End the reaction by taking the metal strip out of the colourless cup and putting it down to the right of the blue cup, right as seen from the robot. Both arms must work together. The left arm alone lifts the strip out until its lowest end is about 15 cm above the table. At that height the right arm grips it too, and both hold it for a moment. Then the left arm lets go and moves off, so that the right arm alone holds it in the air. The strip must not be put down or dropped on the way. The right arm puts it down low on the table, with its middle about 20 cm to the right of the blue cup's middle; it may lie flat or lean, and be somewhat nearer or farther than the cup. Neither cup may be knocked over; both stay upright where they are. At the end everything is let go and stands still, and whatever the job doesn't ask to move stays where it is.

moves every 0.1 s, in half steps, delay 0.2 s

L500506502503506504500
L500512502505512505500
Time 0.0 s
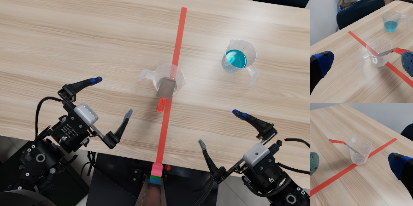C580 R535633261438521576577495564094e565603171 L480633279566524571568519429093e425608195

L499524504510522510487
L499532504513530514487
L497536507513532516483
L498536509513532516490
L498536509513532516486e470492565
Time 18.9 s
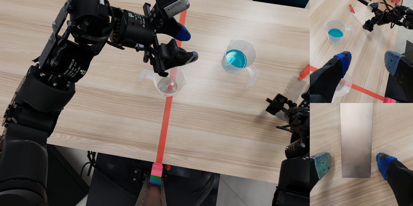C580 R605687279523590538584502445061e567616218 L521610296585553500518470407046e444609261

R495418493502500498505
R493420493502498498505
R496450499
R500482500
hold
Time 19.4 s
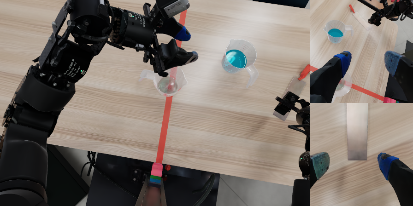C580 R604671277524589538584501445065e571615208 L521610296585553500518470407046e444609261

hold
hold
hold
hold
hold
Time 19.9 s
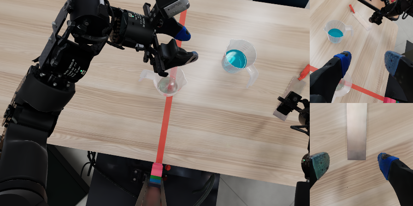C580 R604670277524589538584501446065e571614207 L521610296585553500518470407046e444609261

hold
hold
hold
hold
hold
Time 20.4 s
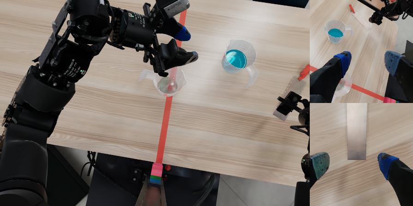C580 R604670277524589538584501446065e571614207 L521610296585553500518470407046e444609261

hold
hold
hold
hold
hold
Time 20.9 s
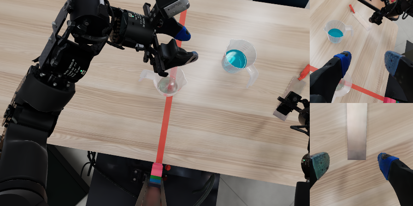C580 R604670277524589538584501446065e571614207 L521610296585553500518470407046e444609261

done
